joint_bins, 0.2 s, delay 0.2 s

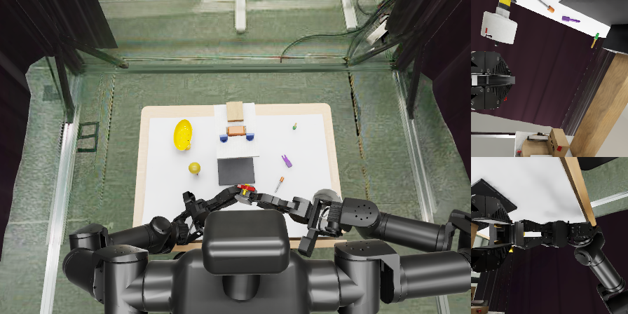R joints -29 -85 81 -134 46 -5 -3, 255 -74 201, 34 82 -46, 22 40 89, 33. L joints -22 46 -84 -89 134 15 -56, 297 -10 163, 41 -86 29, 20 40 90, 12. Camera 3 16 1334, 34 -1 -94, -2 -100 1

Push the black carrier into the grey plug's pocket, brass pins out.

128 130 128 129 128 129 129 48 128 128 128 128 128 128 128 0
